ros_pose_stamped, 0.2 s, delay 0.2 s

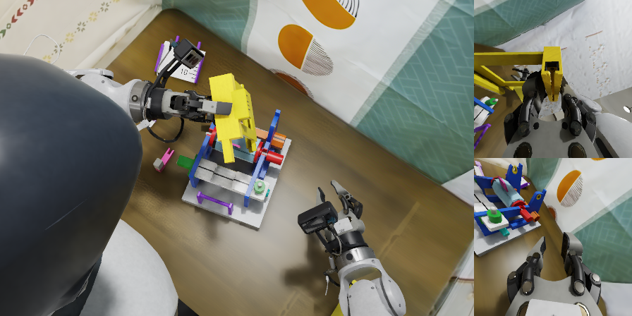R 440 -213 171, 66 72 -20, 71 -52 48, 31. L 402 9 356, 38 -90 19, -35 5 94, 22. Camera 113 -203 1105, 28 19 -94, 55 -83 0
right_pose: {position: {x: 0.4401, y: -0.2131, z: 0.1706}, orientation: {x: -0.606, y: -0.482, z: -0.626, w: 0.098}}
right_gripper: {position: 0.0311}
left_pose: {position: {x: 0.4019, y: 0.0085, z: 0.3563}, orientation: {x: 0.635, y: 0.029, z: 0.267, w: 0.724}}
left_gripper: {position: 0.0217}

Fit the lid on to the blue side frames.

right_pose: {position: {x: 0.4541, y: -0.2313, z: 0.1507}, orientation: {x: -0.643, y: -0.450, z: -0.616, w: 0.068}}
right_gripper: {position: 0.0312}
left_pose: {position: {x: 0.4188, y: 0.0138, z: 0.3527}, orientation: {x: 0.627, y: 0.137, z: 0.325, w: 0.695}}
left_gripper: {position: 0.0000}
